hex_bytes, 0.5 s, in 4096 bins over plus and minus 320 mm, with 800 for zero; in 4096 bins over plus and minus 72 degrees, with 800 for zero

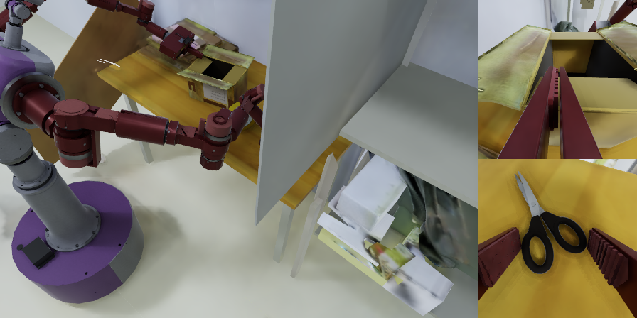R 214 1045 886, 64 74 -21, -31 0 -95, 64. L -173 892 1330, 87 31 -39, -42 1 -91, 0. Base. Camera 1062, 0 77 63, 100 0 0

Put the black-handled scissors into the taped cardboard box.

8008008008008008006B5800800800800800800FFF800800800
